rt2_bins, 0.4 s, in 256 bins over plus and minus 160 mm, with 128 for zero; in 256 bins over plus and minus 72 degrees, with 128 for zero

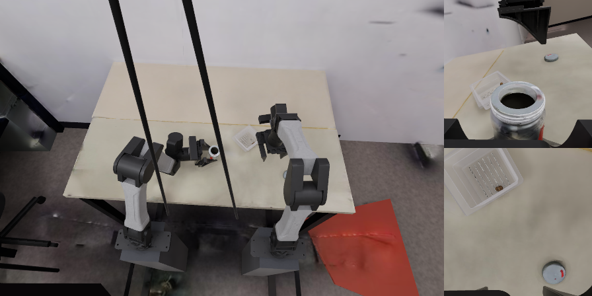R 331 -232 119, 16 3 -99, 23 -97 1, 70. L 366 12 56, 22 -96 -19, -95 -17 -25, 44. Camera -127 -39 996, 49 2 -87, 5 -100 1

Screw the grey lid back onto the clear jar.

0 120 78 94 125 138 123 13 115 123 119 121 143 124 255
